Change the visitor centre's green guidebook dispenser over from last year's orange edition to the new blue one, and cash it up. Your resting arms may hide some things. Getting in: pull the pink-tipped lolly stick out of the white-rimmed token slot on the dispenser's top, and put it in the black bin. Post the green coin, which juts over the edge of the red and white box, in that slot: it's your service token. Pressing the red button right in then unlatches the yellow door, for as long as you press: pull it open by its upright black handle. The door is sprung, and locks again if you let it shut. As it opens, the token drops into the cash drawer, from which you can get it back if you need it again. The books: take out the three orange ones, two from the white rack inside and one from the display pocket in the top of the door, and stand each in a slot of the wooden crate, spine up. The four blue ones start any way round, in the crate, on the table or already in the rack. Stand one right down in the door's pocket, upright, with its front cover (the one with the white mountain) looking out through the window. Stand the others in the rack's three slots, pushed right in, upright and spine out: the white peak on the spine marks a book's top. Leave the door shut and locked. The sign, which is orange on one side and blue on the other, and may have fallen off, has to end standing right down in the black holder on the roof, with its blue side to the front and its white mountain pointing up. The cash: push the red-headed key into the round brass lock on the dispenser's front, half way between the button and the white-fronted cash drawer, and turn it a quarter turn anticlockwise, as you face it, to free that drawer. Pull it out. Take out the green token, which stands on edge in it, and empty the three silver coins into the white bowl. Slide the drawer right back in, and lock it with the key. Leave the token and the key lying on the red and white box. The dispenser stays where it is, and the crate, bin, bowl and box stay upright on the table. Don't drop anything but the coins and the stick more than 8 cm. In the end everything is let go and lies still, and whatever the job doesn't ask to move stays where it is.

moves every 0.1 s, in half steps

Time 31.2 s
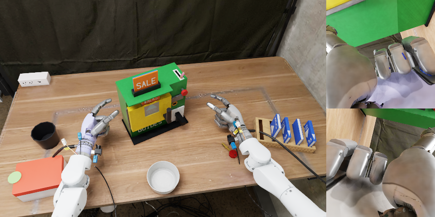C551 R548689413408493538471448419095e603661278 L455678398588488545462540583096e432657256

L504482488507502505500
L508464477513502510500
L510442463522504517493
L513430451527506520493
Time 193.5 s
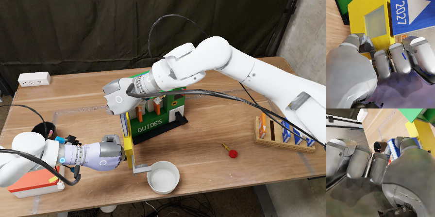C551 R468643373482570569598507518008e586606334 L460677358514548587599499484000e397581264

R502516500 L489514494
R502518500 L489514494
R504518501 L489514494
R504520501 L489514494
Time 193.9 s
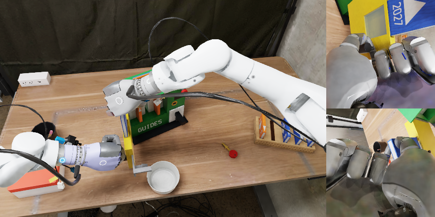C551 R468644374482569570598508518008e586607334 L460677358514548587599499484000e397581264

R504518501 L489514494
R504516499 L489514494
R505516497 L489514494
R505516497 L489514494
R505514497 L489514494
R505514497 L489514494
R505516497 L489514494
R505516497 L489514494
R505514497 L489514494
R505514497 L489514494
R505514497 L489514494
R505514497 L489514494
R505514497 L489514494
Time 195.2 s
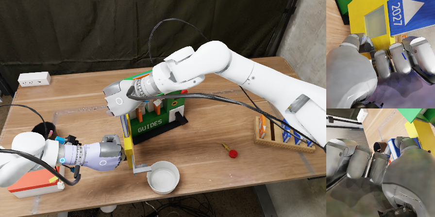C551 R468645374482569570598508518008e586607334 L460677358514548587599499484000e397581264

R504506499 L489514494
R501492504500500500495 L489514494
R501490506 L489514494
R501492508 L489514494
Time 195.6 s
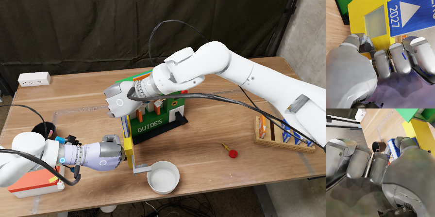C551 R468646373482570569598507518008e586607334 L460677358514548587599499484000e397581264

R497494506 L489514494
R496494501 L489514494
R498494500 L489514494
R502494498 L489514494
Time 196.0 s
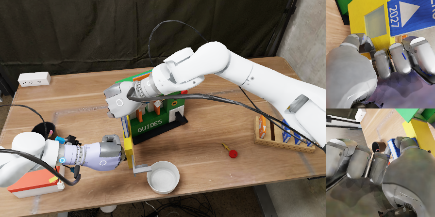C551 R468646373482570569598507518008e586607334 L460677358514548587599499484000e397581264

R504494503 L489512494
R505494507 L489512494
R501496506 L489512494
R499498508 L491512495
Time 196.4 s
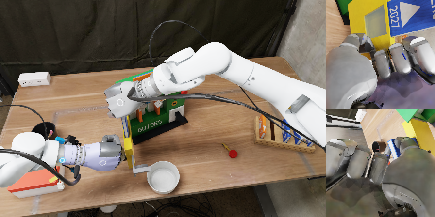C551 R468646373482570569598507518008e587608334 L460677358514548587599499484000e397581264

R499502506 L491512495
R500506502 L491512495
R500504502 L491512495
L491512495
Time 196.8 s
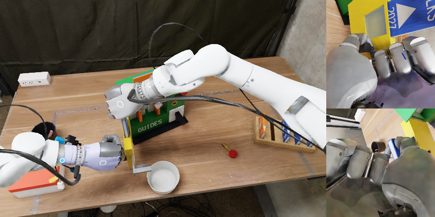C551 R468648373482570569598507518008e586608334 L460677358514548587599499485000e397581264

R499494504 L491512495
R499494504 L491512495
R499494504 L491512495
R499494504 L491512495
R499494504 L491512495
R499494504 L491512495
R499496504 L491512495
R499496504 L491512495
R500496502 L491512495
R500496502 L491512495
R500496502 L491512495
L491512495
L491512495
L491512495
L491512495
L491512495
R500512500502500500495 L491512495
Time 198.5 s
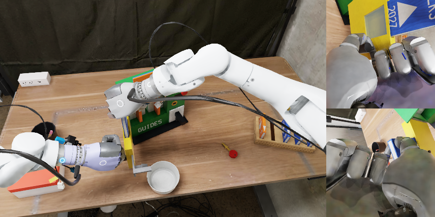C551 R468647374482570570598507518008e586608334 L460677358514548587599499485000e397581264

R500524498502500498495 L491512495
R502538498 L491512495
R502546498 L491512495
R502532498 L491512495
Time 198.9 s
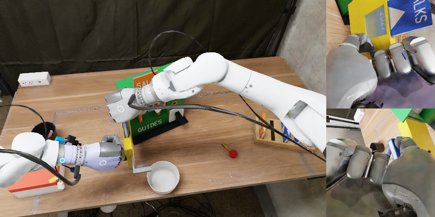C551 R468653374482569570598507518008e587611333 L460677358514548587599499485000e397581264

R503528496 L491512495
R502528498 L491512495
R503534496 L491512495
R503524496 L491512495
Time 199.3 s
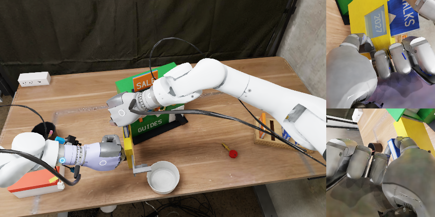C551 R468657374482569570598507518008e587613332 L460677358514548587599499485000e397581264

R502520498 L491512495
R502520498 L491512495
R502522498 L491512495
R502522498 L491512495
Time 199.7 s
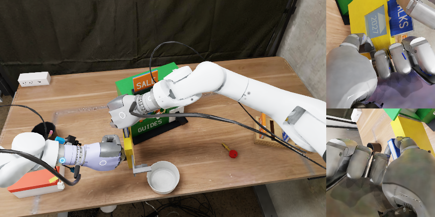C551 R468659374482569570598507518008e587614332 L460677358514548587599499485000e397581264

R502524498 L491512495
R502520498 L491512495
R502512498 L491512495
R502508498 L491512495
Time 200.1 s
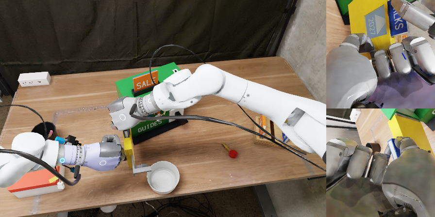C551 R468661374482569570598507518008e587615331 L460677358514548587599499485000e397581264

R502506498 L491512495
R502506498 L491512495
R502506498 L491512495
R502506498 L491512495
R502506498 L491512495
R502506498 L491512495
R502506498 L491512495
R500504498 L491512495
R500504498 L491512495
L491512495
L491512495
L491512495
L491512495
R500502500500498498520 L491512495
R500502500500498498520 L491512495
R500500500500500500513 L491512495
R496492499 L491512495
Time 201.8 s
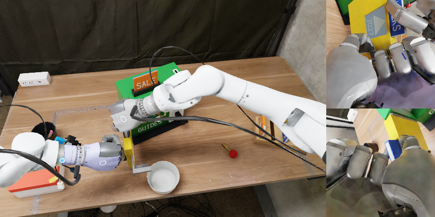C551 R469663373483570570598505518022e587615331 L460677358514548587599499485000e397581264

R496490499 L491512495
R496490501 L491512495
R496490501 L491512495
R497466495 L491512495
R498442490 L491512495
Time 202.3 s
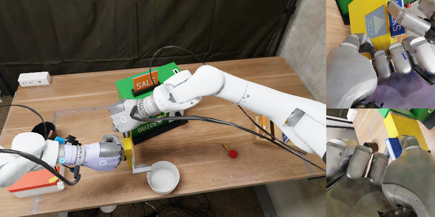C551 R469661372484570569598505518022e589615331 L460677358514548587599500485000e397581264

R521436505507502509500 L491512495
R547446523512504514500 L491512495
R549466522510504514500 L491512495
R546488515508504513500 L491512495
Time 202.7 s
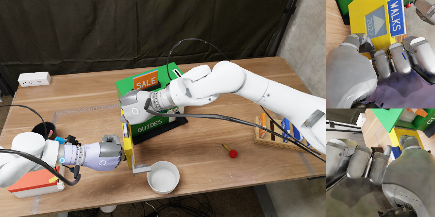C551 R478654376481564574598511516022e599615328 L460677358514548587599500485000e397581264

R552504518510506512500 L491512495
R563516524510508512500 L491512495
R535506509505504509500 L491512495
R535512507505504507500 L491512495
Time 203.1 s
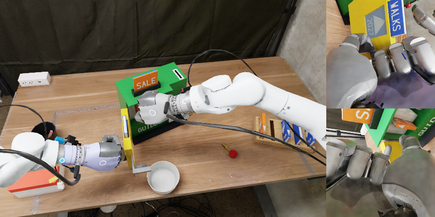C551 R488657379481559578598516512022e610619322 L460677358514548587599500485000e397581264

R543516512509506507500 L491512495
R562532519509508507500 L491512495
R533518507503504507500 L491512495
R534518505503504505500 L491512495
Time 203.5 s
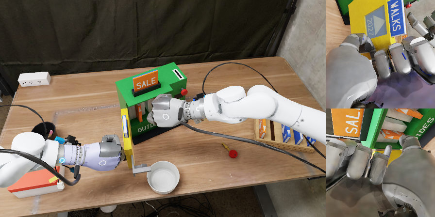C551 R497663382482555582598518509022e619622315 L460677358514548587599500485000e397581264

R543518510509504507500 L491512495
R561534513509508505500 L491512495
R536522503504504503500 L491512495
R532518501504502503500 L491512495
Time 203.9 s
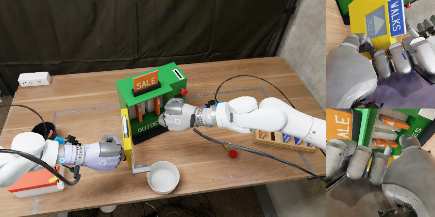C551 R507669384484551585598520506022e626623308 L460677358514548587599500485000e397581264

R545518509509504505500 L493512495
R561536509509508505500 L493512495
R536524501504504503500 L491512495
R535522497504502503500 L491512495
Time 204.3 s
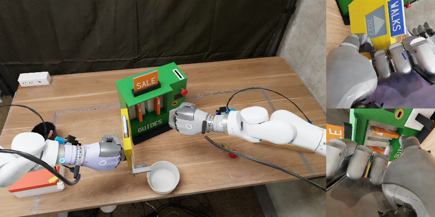C551 R516674386487546588598522503022e631622301 L460677358514548587599500485000e397581264

R546520503508504503500 L493512495
R564536504508506501500 L493512495
R536522499 L491512495
R538522500504504503500 L491512495
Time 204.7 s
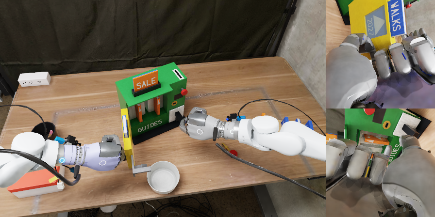C551 R526680386489542590597523501022e635621295 L460677358514548587599500485000e397581264

R548520501510504503500 L493512495
R566536502508506501500 L493512495
R539526498 L491512495
R539520498506502501500e510506473 L491512495
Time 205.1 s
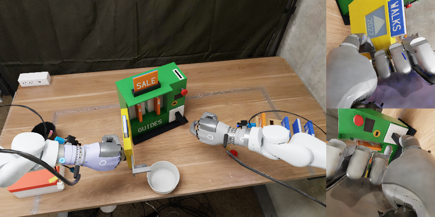C551 R536685386491538592597523500022e639620290 L460677358514548587599500485000e397581264

R551518498510502501500e513502468 L493512495
R571532497508506499500 L493512495
R543518498504504499500 L493512495
R541514496506502501500 L493512495
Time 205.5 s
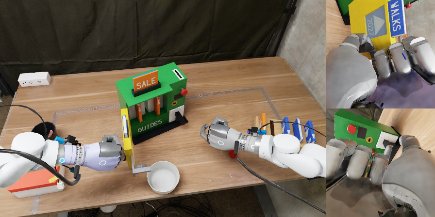C551 R546690385494533594597523498022e641620285 L460677358514548587599500485000e397581264

R552514494510502501500 L491512495
R570530490509504497500 L491512495
R542520492 L493512495
R542514492504502501500e505504479 L493512495
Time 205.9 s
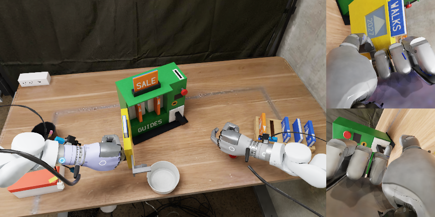C551 R557694384496529596597522497022e642619281 L460677358514548587599500485000e397581264

R554510492510504501500e506502475 L493512495
R572522489510506498500 L493512495
R544516492 L493512495
R542512490504502499500 L493512495
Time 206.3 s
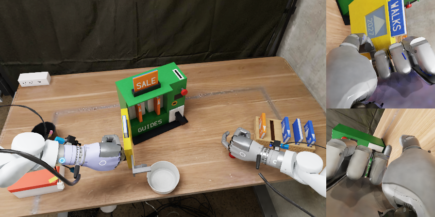C551 R568698382499524597598521496022e644619277 L460677358514548587599500485000e397581264

R552506488508502499500 L493512495
R571516484509504497500 L493510495
R542514488 L493510495
R543510486505502497500 L493512495
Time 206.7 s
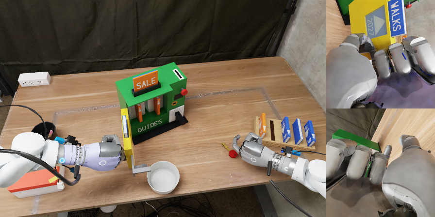C551 R578701379502520598598520494022e644618275 L460677358514548587599500485000e397581264

R555504486509502497500e503504478 L493512495
R571510482509504495500e504506474 L493510495
R544506488506504499500 L493510495
R542502488506502499500 L493512495
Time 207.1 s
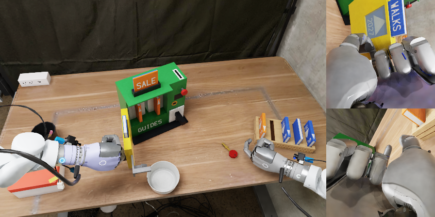C551 R590703376504516599598518493022e645618271 L460677358514548587599500485000e397581264

R553500486509502497500 L493512495
R569506482509504495500 L493510495
R542506488505502497500 L493510495
R544502488505504497500 L493512495
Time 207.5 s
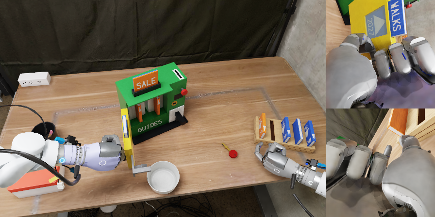C551 R600704373507511599598516491022e645619270 L460677358514548587599500485000e397581264

R554496488507504495500 L493512495
R573502483507506493500 L493510495
R546500491505504497500e501508480 L493510495
R544498490505502497500e501508480 L493512495
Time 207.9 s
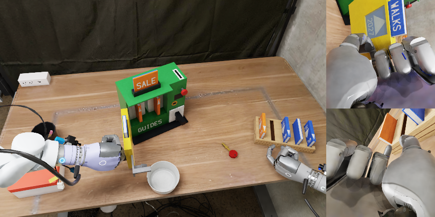C551 R611704370510508599599513489022e646619267 L460677358514548587599500485000e397581264

R556492490507504495500 L493510495
R574494491507506491500 L493510495
R543494494505504495500 L493510495
R538492500505504495500 L493510495
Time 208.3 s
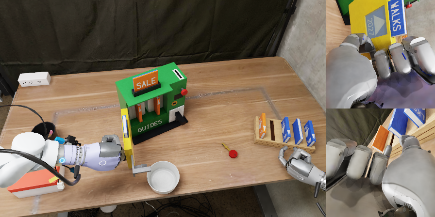C551 R622704368514504599599508486022e646620265 L460677358514548587599500485000e397581264

R542490500505502495500 L493510495
R546490501505504493500 L493510495
R536490501505502495500e499508482 L493510495
R524492502e499510480 L493510495
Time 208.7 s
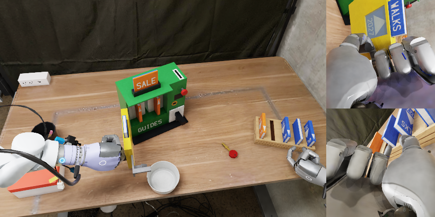C551 R630703367515501599599505485022e646620264 L460677358514548587599500485000e397581264

R521490511502502498500 L493510495
R511490520 L493510495
R505492523 L493510495
R503490523 L493510495
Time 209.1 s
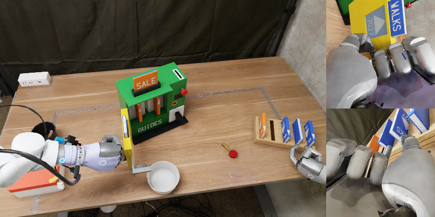C551 R633703370516501599599503484022e645622263 L460677358514548587599500485000e397581264

R503490523e495516491 L493510495
R503490523e494518489 L493510495
R505490519 L493510495
R502488512 L493510495
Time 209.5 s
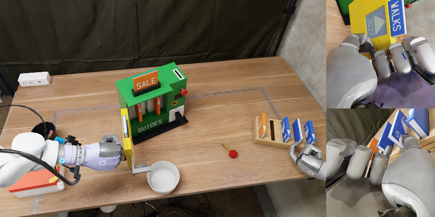C551 R634703372516501599599504484022e644624262 L460677358514548587599500485000e397581264

R497492508 L493510495
R497492506 L493510495
R497492506 L493510495
R497492506 L493510495
R495492505 L493510495
R495494505 L493510495
R497494504 L493510495
R497496504 L493510495
R497496504 L493510495
R497496504 L493510495
R497496504 L493510495
R497496504 L493510495
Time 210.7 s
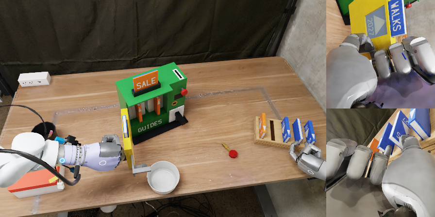C551 R633702373516500599599504484022e644624262 L460677358514548587599500485000e397581264

R498496502 L493510495
L493510495
L493510495
L493510495
R502498512 L493510495
R506498525 L493510495
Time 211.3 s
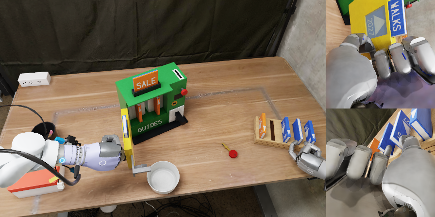C551 R633702374516501599599504484023e644625262 L460677358514548587599500485000e397581264

R509496534 L493510495
R509494534 L493510495
R505496521500502500476 L493510495
R503498509500502500476 L493510495
